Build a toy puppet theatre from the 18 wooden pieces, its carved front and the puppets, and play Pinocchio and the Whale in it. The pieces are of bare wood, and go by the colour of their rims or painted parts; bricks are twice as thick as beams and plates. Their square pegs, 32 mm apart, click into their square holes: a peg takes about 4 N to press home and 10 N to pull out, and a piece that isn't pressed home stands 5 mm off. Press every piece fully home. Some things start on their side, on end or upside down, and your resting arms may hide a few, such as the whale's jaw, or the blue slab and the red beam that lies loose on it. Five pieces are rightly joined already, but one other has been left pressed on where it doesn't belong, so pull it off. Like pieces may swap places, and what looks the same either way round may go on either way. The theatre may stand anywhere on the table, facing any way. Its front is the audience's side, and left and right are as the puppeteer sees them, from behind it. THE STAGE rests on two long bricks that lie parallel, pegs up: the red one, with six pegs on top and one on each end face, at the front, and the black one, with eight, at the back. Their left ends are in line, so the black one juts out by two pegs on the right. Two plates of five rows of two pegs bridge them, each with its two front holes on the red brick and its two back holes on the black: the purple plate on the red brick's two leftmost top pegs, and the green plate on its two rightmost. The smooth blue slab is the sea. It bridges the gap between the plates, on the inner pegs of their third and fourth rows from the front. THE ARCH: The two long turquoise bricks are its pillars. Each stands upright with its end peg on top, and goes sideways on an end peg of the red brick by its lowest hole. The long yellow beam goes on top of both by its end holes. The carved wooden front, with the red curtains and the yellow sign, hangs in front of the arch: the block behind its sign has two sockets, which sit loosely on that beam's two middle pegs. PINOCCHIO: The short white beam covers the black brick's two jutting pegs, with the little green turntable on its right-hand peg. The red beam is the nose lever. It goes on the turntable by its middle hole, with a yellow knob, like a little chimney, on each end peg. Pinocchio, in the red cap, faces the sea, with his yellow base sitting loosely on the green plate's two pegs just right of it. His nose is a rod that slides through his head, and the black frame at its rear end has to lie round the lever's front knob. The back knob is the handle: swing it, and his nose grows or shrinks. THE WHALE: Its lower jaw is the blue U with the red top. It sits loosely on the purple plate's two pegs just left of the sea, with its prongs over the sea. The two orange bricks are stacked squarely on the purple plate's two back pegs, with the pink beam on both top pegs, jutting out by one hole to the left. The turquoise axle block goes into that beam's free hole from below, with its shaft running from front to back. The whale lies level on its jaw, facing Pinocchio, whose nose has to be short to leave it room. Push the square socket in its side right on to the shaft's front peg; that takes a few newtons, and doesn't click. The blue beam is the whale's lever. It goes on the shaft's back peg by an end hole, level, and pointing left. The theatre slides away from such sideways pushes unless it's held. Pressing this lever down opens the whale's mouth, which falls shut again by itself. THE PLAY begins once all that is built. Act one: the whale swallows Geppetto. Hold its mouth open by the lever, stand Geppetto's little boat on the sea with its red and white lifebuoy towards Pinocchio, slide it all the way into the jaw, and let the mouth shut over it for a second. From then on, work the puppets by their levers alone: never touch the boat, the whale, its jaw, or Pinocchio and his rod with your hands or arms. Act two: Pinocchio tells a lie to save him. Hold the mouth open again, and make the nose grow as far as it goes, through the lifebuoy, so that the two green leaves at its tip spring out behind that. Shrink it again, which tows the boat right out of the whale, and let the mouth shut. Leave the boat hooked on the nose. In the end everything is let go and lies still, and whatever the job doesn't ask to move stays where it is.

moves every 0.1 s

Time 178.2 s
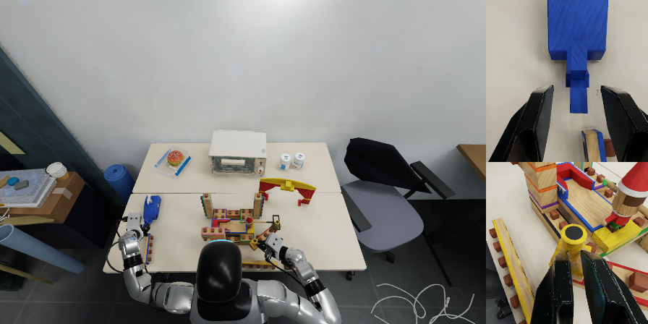C551 R516730328422542546550498587009e567708264 L390746355497571571600500505037e414717286

hold
hold
hold
hold
R502493499 L500506507
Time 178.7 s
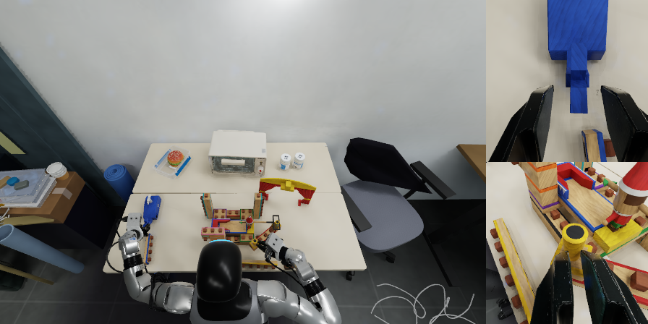C551 R516730327422542546550499586009e568708264 L390746355497571571600500505037e414717287

R505485497 L500512514
R506481497499498499500 L499517515
R505480497499495498500 L498521511
R496474500497489500500 L498517507
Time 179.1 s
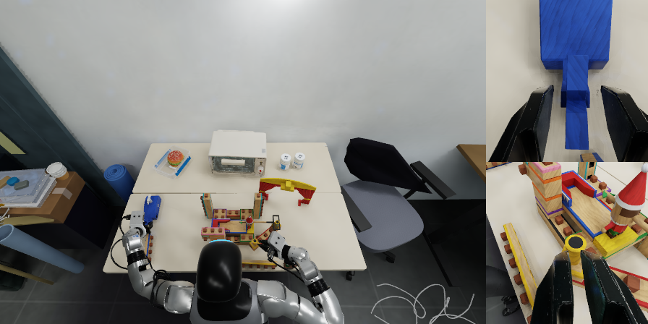C551 R517724326420542542546500589009e569704266 L391751360498571571600499505037e416718291

R488469503496484503500 L498512506
R472464508496480506515 L498508504
R461464511496480509515 L500506504
R451474516496481503509 L500503503500501500471
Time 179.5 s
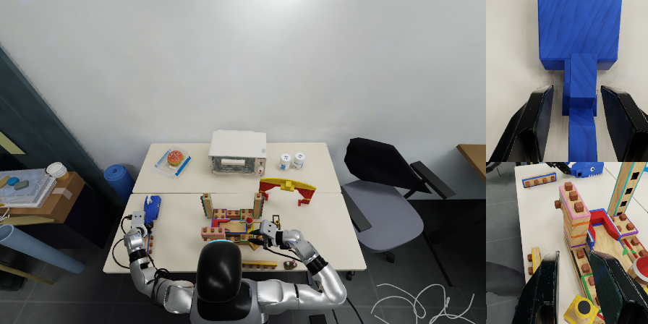C551 R504709328409538518519500598023e569694282 L390754361497571571600499505030e416718292

R448486520496484497500 L501501502500501500471
R454510521493489485500 L501501501500500500484
R463536521489494474500 L501500501500500501488
R480536524496500471500 L501500501500500501488
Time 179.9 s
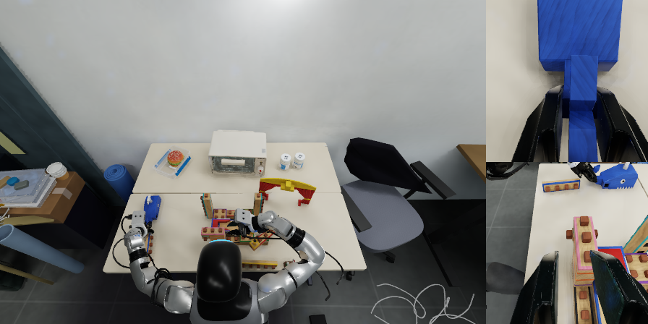C551 R485708332414551499499501600023e559694308 L390754361497571571600499505020e417718293

R487530522500502474500 L501500500500501501488
R494521519502503480500
R495514516503502485500
R500506512503503492500
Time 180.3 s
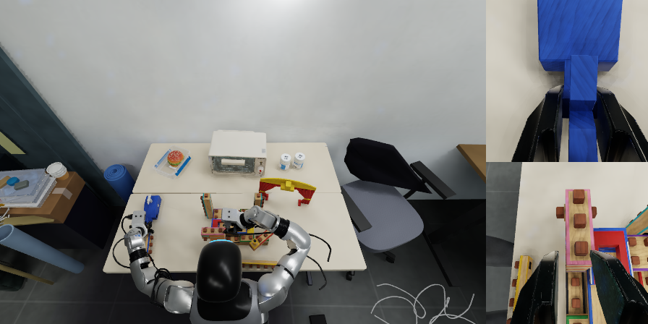C551 R482717336427569498499501600023e551692317 L390754361497571571600500505020e417719293

R501500509503502497500
R501496507503502499500
R501495507503502500500
R500494506503502500500
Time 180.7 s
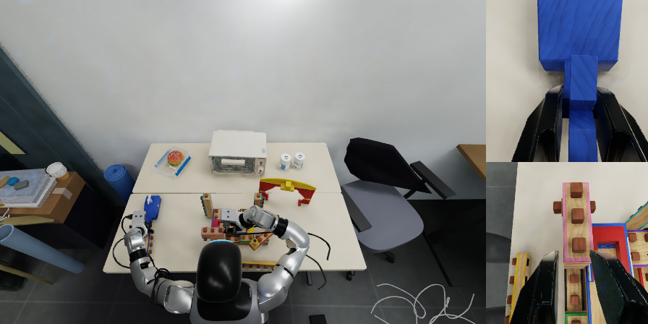C551 R482718337429570499500501600023e550692317 L390754361497571571600500504020e417719292

R500494506
R500494505
R500496503
R500497501
